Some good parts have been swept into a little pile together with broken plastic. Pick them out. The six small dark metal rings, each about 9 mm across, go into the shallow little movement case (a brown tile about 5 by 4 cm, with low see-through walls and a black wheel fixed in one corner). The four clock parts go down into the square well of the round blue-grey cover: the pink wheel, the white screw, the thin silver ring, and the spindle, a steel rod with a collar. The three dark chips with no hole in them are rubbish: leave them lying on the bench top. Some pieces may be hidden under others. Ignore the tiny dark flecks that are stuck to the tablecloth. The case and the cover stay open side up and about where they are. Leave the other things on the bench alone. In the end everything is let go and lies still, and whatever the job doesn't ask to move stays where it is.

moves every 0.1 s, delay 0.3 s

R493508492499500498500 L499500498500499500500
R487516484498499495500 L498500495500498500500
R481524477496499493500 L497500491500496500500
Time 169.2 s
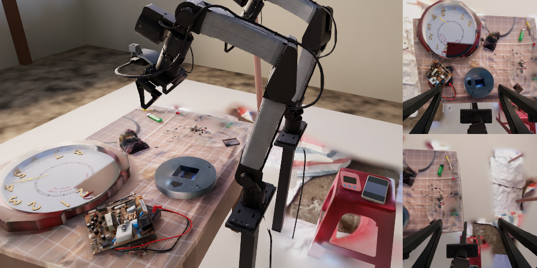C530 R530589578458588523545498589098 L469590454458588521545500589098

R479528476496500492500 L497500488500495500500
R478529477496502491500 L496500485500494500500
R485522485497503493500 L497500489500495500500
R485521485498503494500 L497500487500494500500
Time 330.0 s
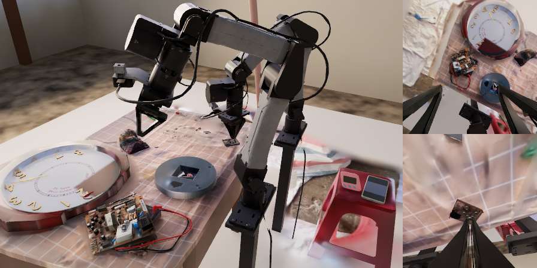C530 R530655516500600499573501568007 L466590420453588500498500600098

R500504500
R500504500
R500504500
R500504500
R500504501
R499502501
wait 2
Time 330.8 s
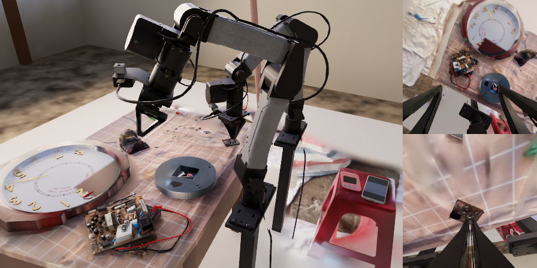C530 R530656516500600499573500568007 L466590420453588500498500600098

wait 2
R500505502
R500510503
R500509503
R499506502
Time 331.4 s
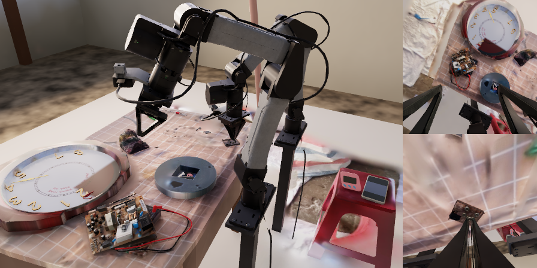C530 R530656516500600500573500568007 L466590420453588500498500600098

R497501501500500501514
R498500501500500501508
hold
hold
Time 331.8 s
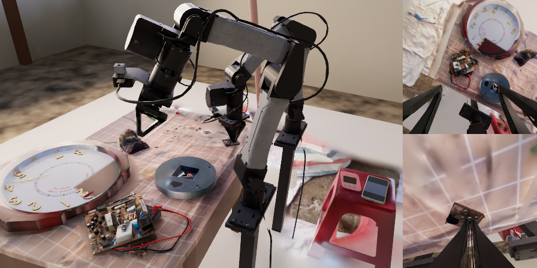C530 R530659516501600500573500568010 L466590420453588500498500600098

hold
hold
hold
R500485501
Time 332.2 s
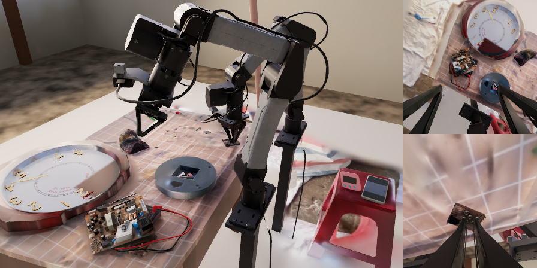C530 R530659516500600500573500568016 L466590420453588500498500600098

R500470501
R500452501
R498439500
R502442501
R508451503
R511470504502500496500
R511483504502500496500
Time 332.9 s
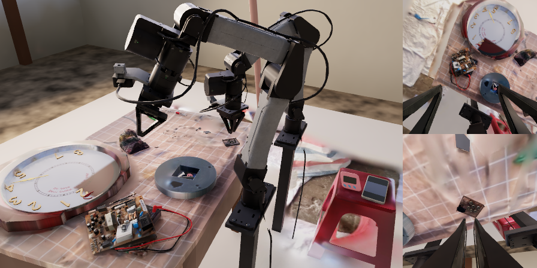C530 R527647515497600499573503568016 L466590420453588500498500600098

R508490503
R505491502
R502491501
R500491500
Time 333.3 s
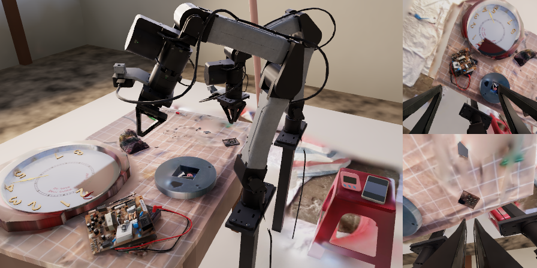C530 R529639516500600500573500568016 L466590420453588500498500600098

R500491500
R499491500
R499491500
R499491500
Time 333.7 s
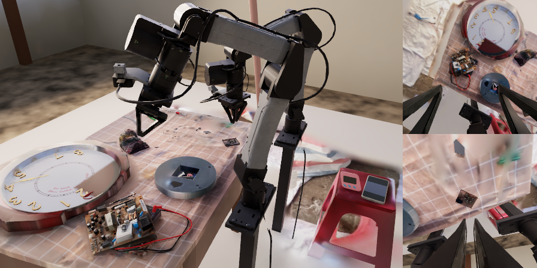C530 R530639516502600501573498568016 L466590420453588500498500600098

R499491500
R499491500
R499492500
R500494500
R500497500
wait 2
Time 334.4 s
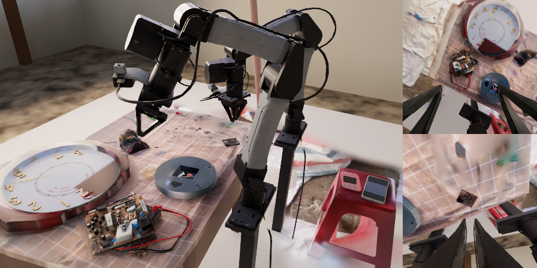C530 R529637516501600501573499568016 L466590420453588500498500600098

hold
hold
hold
hold
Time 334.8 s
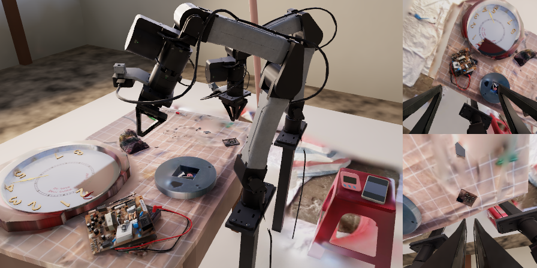C530 R530637516501600501573499568016 L466590420453588500498500600098

hold
hold
hold
hold
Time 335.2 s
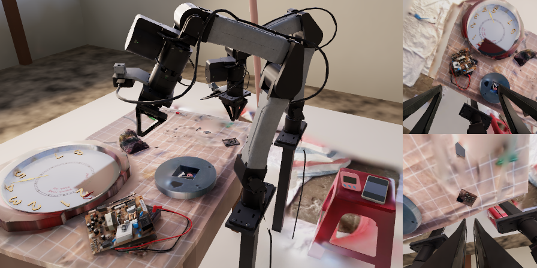C530 R530637516501600501573499568016 L466590420453588500498500600098

hold
hold
hold
hold
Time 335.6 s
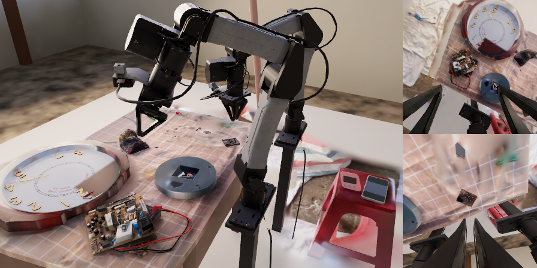C530 R530637516501600501573499568016 L466590420453588500498500600098

done
